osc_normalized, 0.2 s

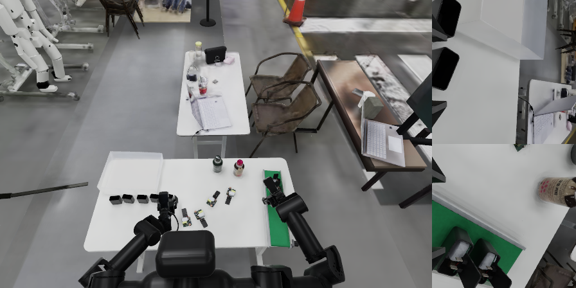R 501 -413 121, 57 2 -82, 40 -88 26, 72. L 519 161 78, 85 8 -52, 9 -100 0, 70. Camera -62 -56 1307, 62 -4 -78, -3 -100 3

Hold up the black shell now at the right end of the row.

[0.005, 0.081, -0.036, -0.101, 0.036, 0.193, -0.38, 0.000, 0.000, 0.000, 0.000, 0.000, 0.000, -0.32]
